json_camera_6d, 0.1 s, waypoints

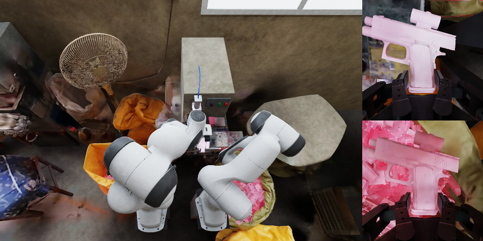R 379 371 1339, -5 54 84, -88 -42 22, 44. L 69 139 1140, -2 49 87, 5 87 -49, 44. Camera 1146, 2 -48 -88
{"right": {"position": [0.379, 0.371, 1.339], "rotation": [-0.476, 0.727, -0.496, -0.878, -0.425, 0.220], "gripper": 0.044}, "left": {"position": [0.069, 0.139, 1.140], "rotation": [0.998, -0.038, 0.044, 0.055, 0.871, -0.488], "gripper": 0.044}}

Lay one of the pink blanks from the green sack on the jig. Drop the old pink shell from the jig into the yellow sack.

{"right": {"position": [0.380, 0.371, 1.339], "rotation": [-0.475, 0.726, -0.497, -0.878, -0.424, 0.220], "gripper": 0.004}, "left": {"position": [0.069, 0.138, 1.141], "rotation": [0.998, -0.039, 0.044, 0.055, 0.874, -0.483], "gripper": 0.004}}
